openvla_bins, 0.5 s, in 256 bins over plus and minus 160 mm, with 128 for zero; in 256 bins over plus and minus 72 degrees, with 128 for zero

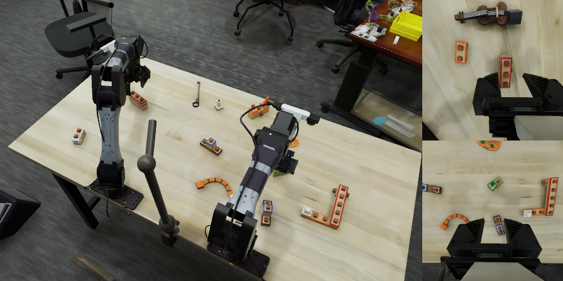R 207 76 1054, 21 28 94, 89 34 -30, 50. L -337 -233 1443, -16 44 88, 70 -58 42, 65. Camera 1064, 0 -63 -78

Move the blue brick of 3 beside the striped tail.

128 128 128 128 128 128 139 128 128 128 128 128 129 178
